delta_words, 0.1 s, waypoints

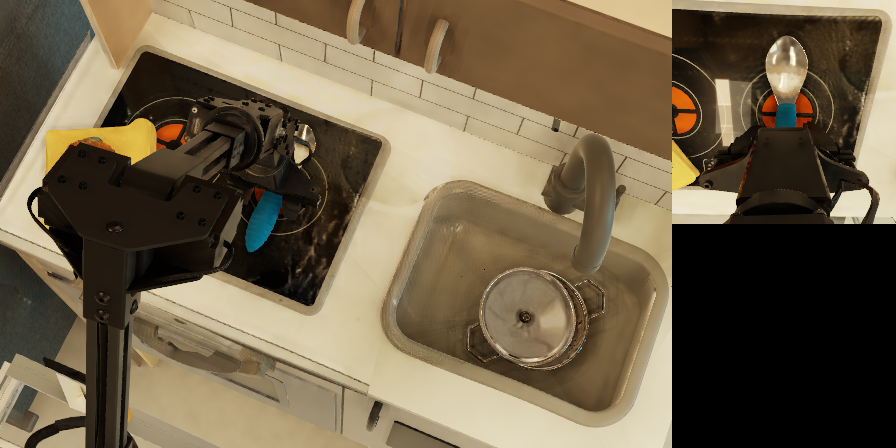R -62 901 336, 1 100 0, 94 -1 -35, 36. Camera 989, 0 95 32, 100 0 0

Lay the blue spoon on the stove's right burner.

R right 1 up 50 tipaway 0 open 1
